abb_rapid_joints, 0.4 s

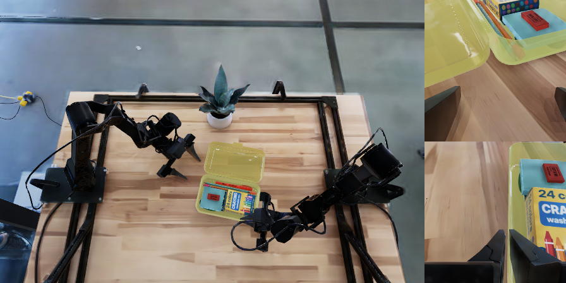R joints 34 105 31 35 33 25, -128 -92 42, 12 83 -54, 99 -14 0, 3. L joints 32 114 37 24 53 46, 63 91 27, -49 -73 -48, -83 55 1, 80. Camera -301 26 1046, 42 -1 -91, 0 -100 1
T_ROB_R: MoveAbsJ [33.7,105.5,31.3,34.6,33.3,24.5], vmax, fine, tool0;
T_ROB_R: g_MoveTo 2.9;
T_ROB_L: MoveAbsJ [32.2,113.9,37.4,24.0,52.6,45.8], vmax, fine, tool0;
T_ROB_L: g_MoveTo 79.6;

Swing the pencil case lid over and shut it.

T_ROB_R: MoveAbsJ [33.6,105.7,31.2,34.7,33.3,24.6], vmax, fine, tool0;
T_ROB_R: g_MoveTo 0.0;
T_ROB_L: MoveAbsJ [31.6,116.1,38.0,26.4,52.2,45.0], vmax, fine, tool0;
T_ROB_L: g_MoveTo 79.8;
